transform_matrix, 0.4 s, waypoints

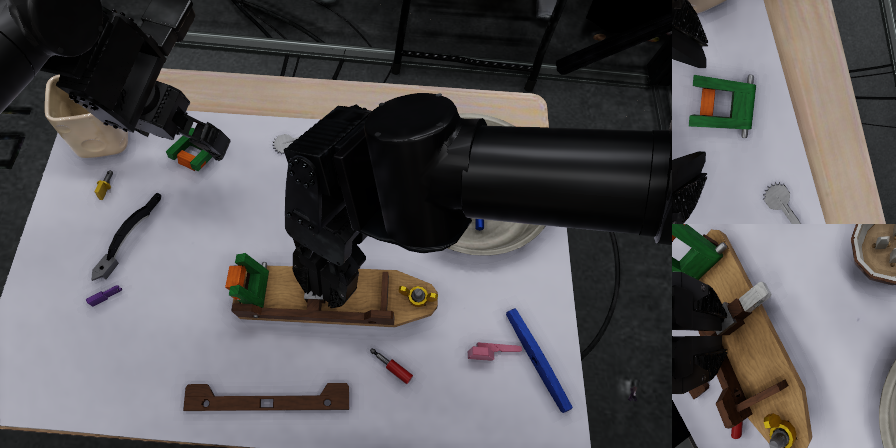R 362 52 87, -27 3 -96, -51 -85 11, 5. L 576 271 69, 20 -9 -97, -30 -95 3, 80. Camera 155 21 759, 41 3 -91, 7 -100 0
right matrix: 0.819 -0.507 -0.268 0.362 -0.518 -0.855 0.031 0.052 -0.245 0.114 -0.963 0.087; gripper: 0.005
left matrix: 0.933 -0.297 0.203 0.576 -0.283 -0.955 -0.094 0.271 0.222 0.030 -0.975 0.069; gripper: 0.080

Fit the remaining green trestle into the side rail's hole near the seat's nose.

right matrix: 0.819 -0.508 -0.267 0.361 -0.522 -0.853 0.024 0.049 -0.240 0.120 -0.963 0.081
left matrix: 0.911 -0.353 0.211 0.583 -0.341 -0.935 -0.092 0.272 0.230 0.012 -0.973 0.068; gripper: 0.081
